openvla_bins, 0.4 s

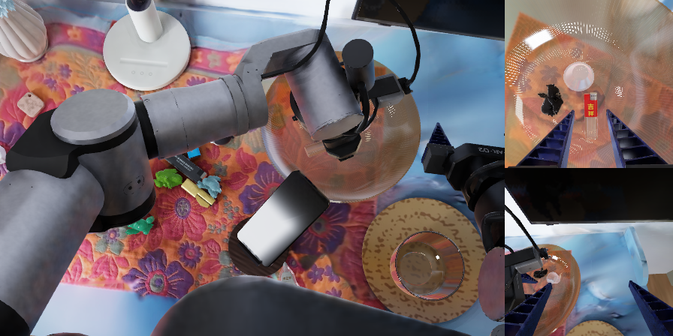R 303 -47 686, 9 -62 78, 99 12 -1, 103. L 146 -56 874, 29 15 95, 34 91 -25, 44. Camera 878, 0 -26 -97

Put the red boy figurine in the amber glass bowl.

128 128 128 128 128 128 255 110 120 80 128 128 128 110
